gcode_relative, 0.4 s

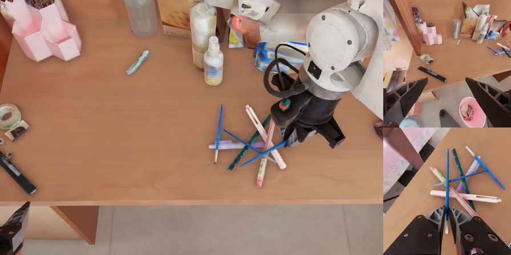R 495 -139 19, -13 19 -97, 82 57 0, 5. L 352 307 99, 78 -21 -59, -26 -97 -1, 80. Camera 153 1 703, 47 4 -88, 1 -100 -4

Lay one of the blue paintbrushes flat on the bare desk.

T1 G91 G1 X0.0 Y0.0 Z9.0 A-0.3 B-0.1 C0.1 S1.0
